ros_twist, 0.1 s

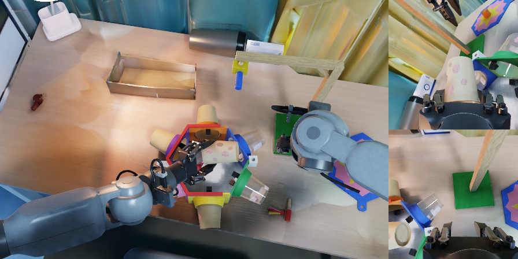R 515 -187 173, 31 0 -95, -1 -100 0, 45. L 495 1 119, 69 -59 -43, -65 -22 -73, 63. Camera 120 -13 1089, 40 7 -91, 18 -98 0

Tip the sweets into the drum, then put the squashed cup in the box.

right_twist: {linear: {x: 0.000, y: 0.000, z: 0.000}, angular: {x: 0.00, y: 0.00, z: 0.00}}
right_gripper: {position: 0.044}
left_twist: {linear: {x: -0.008, y: 0.000, z: 0.005}, angular: {x: -0.57, y: 0.31, z: 0.24}}
left_gripper: {position: 0.022}
